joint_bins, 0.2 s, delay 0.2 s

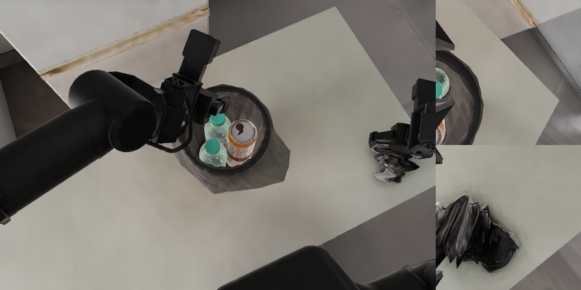R joints 90 -78 -62 -111 -144 35 -52, 235 -468 67, 0 0 -100, -59 -81 0, 106. L joints 60 155 65 -103 134 35 25, 460 -58 293, 33 -44 -83, -75 -66 5, 57. Camera 157 42 1050, 25 -10 -96, -37 -93 0

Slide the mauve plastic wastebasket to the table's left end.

128 128 128 128 128 128 128 254 127 125 127 128 150 131 151 134
